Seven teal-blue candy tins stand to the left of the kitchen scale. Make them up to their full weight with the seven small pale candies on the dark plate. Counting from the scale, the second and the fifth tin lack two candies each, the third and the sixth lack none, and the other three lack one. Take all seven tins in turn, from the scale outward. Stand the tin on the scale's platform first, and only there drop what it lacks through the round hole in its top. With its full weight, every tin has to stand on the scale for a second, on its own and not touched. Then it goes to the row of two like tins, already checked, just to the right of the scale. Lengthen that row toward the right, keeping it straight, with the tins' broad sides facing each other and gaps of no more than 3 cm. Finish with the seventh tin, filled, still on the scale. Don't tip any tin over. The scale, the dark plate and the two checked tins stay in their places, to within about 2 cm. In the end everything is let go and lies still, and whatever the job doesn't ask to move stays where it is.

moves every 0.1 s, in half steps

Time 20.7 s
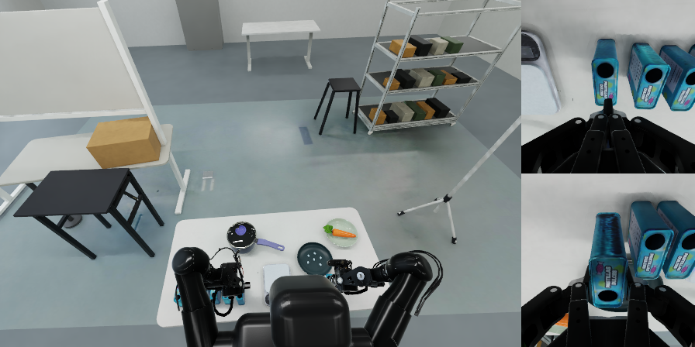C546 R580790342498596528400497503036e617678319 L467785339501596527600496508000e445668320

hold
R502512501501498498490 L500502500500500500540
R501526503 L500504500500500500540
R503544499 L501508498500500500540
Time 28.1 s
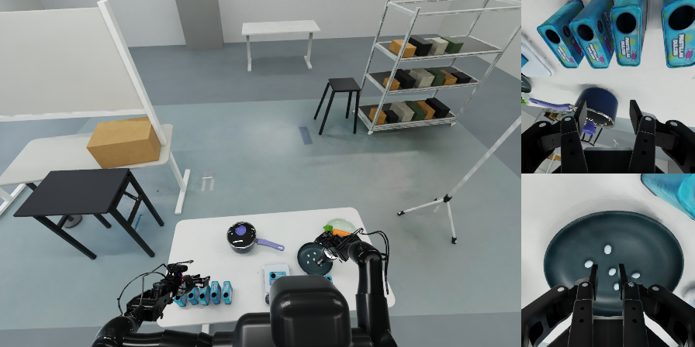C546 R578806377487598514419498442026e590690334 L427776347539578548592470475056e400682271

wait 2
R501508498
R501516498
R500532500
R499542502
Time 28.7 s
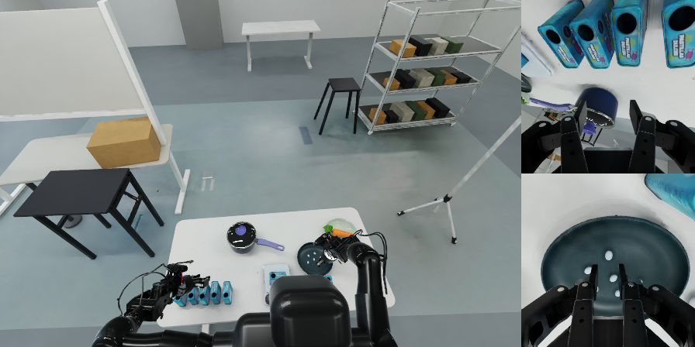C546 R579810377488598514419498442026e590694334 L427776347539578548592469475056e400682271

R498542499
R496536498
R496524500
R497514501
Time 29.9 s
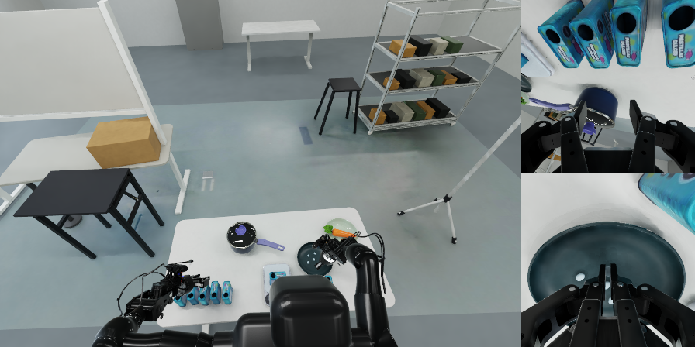C546 R576810375487598513421498439008e588693334 L427776347539578548592469475056e400682271

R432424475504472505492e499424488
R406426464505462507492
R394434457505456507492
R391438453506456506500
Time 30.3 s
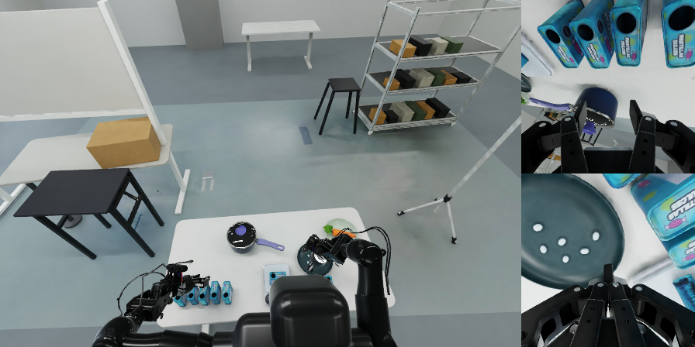C546 R560798369480597512437497422000e586681332 L427776347539578548592469475056e400682271

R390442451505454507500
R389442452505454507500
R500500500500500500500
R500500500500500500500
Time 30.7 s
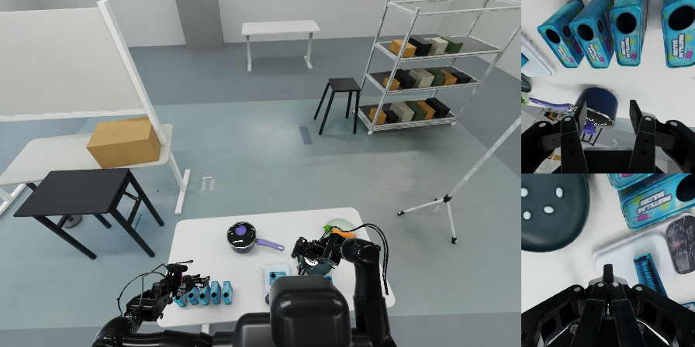C546 R545791363475596509455497411000e580674330 L427776347539578548592469475056e400682271

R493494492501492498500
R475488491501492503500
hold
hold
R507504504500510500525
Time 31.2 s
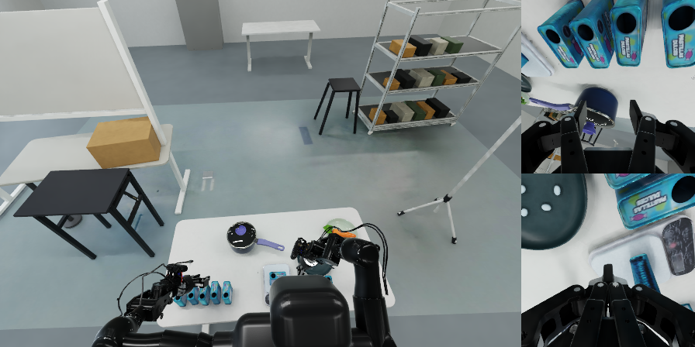C546 R544790362475596509457497410003e580674330 L427776347539578548592469475056e400682271

R513508509500520500525
R529520513499540497518
R538530518497556496500
R544536519495562497500
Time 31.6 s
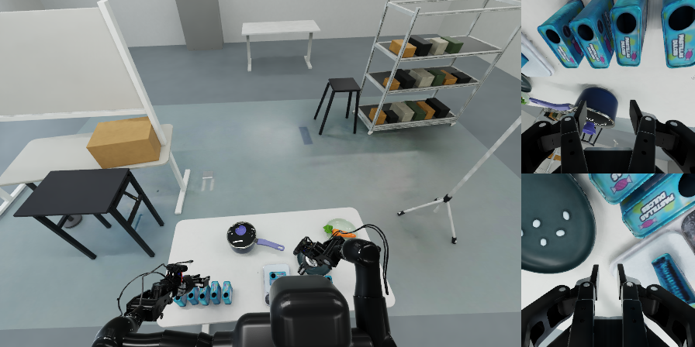C546 R550794365480597515430497429024e582677331 L427776347539578548592469475056e400682271

R546536524495564497500e530538511
R546536524495564497500e530540511
R544536523496566498500
R544534523496564498500
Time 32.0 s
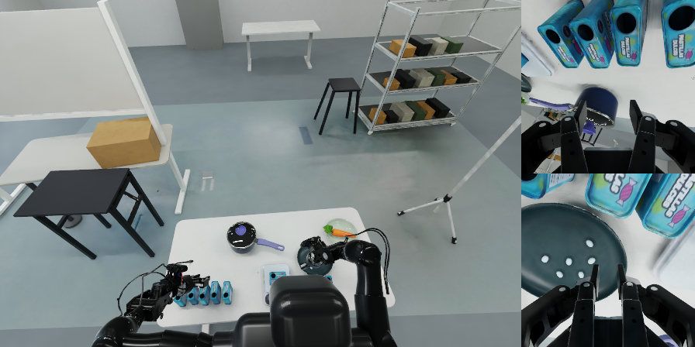C546 R559800369490598519406497465024e586684333 L427776347539578548592469475056e400682271

R542532523496560500500
R529524518498544499500
R520516513500528500500
R506508506499512502500
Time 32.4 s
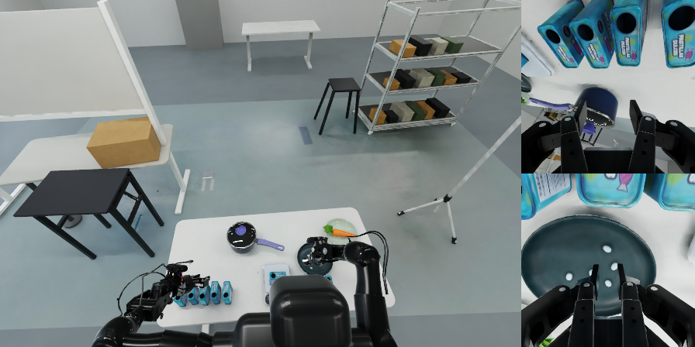C546 R565805372497598519400497498024e587689334 L427776347539578548592469475056e400682271

R504504502
hold
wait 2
R500508500
R500516500
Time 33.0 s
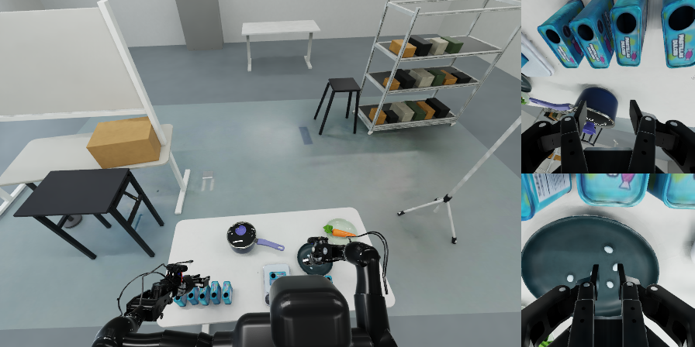C546 R566807372497598519400497499024e587691334 L427776347539578548592469475056e400682271

R500532500
R500544500
R502544496499502497500
R502538496
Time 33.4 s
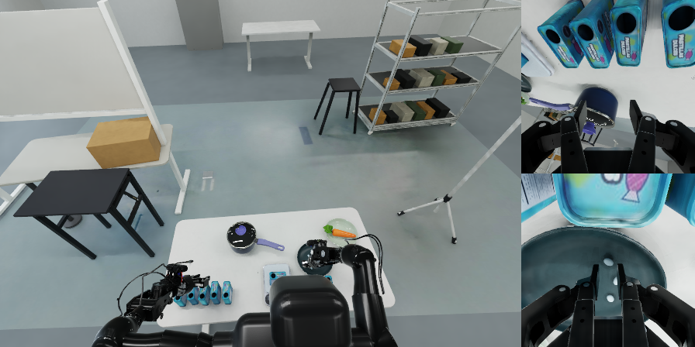C546 R566814372497598519400497500024e586697335 L427776347539578548592469475056e400682271

R500526500
R502514501e510518498
R502506501500500500476e514512499
R501504498499502502476
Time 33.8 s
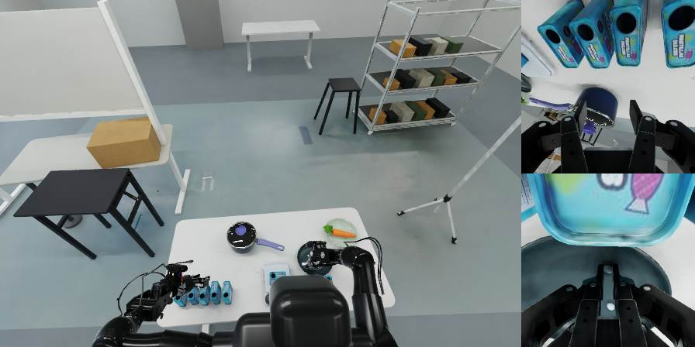C546 R566817372498598519400498500013e587700335 L427776347539578548592469475056e400682271

R500502500500500500488
R500502500500500500490
R501488498500498500490
R499472497500498500490
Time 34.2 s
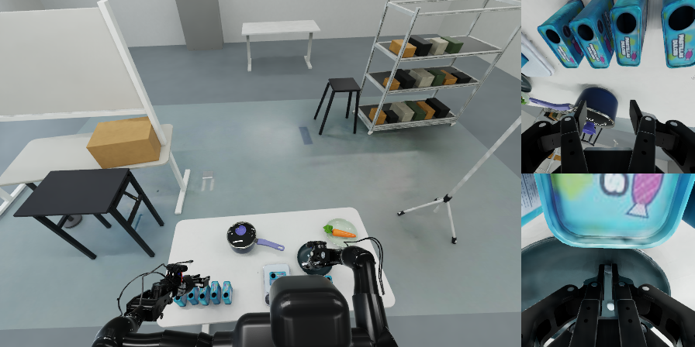C546 R566817372497598518400497500010e587700335 L427776347539578548592469475056e400682271

R485446494503484499490
R468428488504470500490
R448424479505450503490
R434428471505436503490
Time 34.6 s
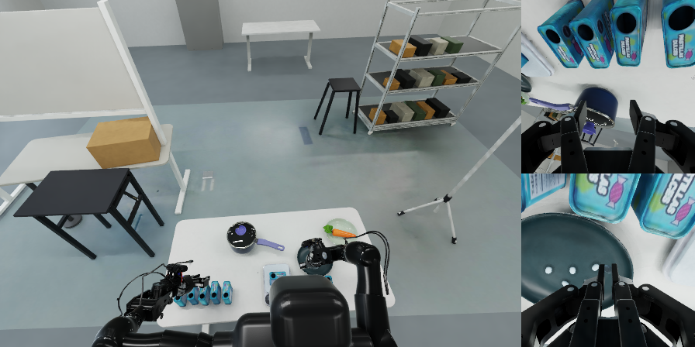C546 R558802369491598520404497471010e587687334 L427776347539578548592469475056e400682271

R428438464505432503490
R426442465507430504490
R425446462507430504490e495464488
R425446462504430505490e497470489
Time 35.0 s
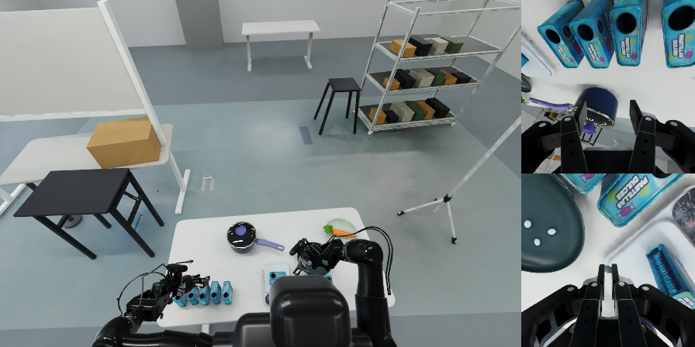C546 R544792363481597517428498431010e585678332 L427776347539578548592469475056e400682271

R424452464503434506490
R425458471503436506490
R421476474502446505490
R420488485503458504490
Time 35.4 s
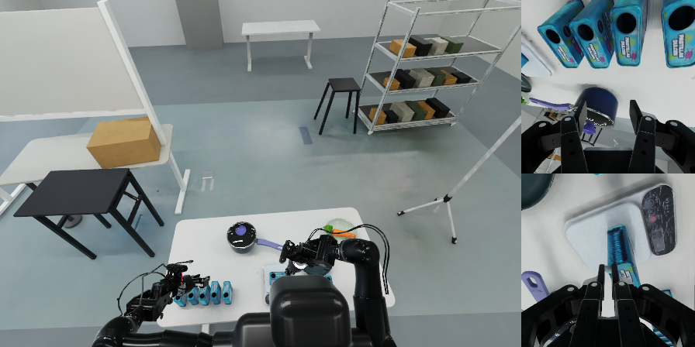C546 R528785356471595507466497406010e581675330 L427776347539578548592469475056e400682271

R419498486503464504490
R422502488503466504490e463530510
R442504490501476503490e479532509
R459504492498486504490
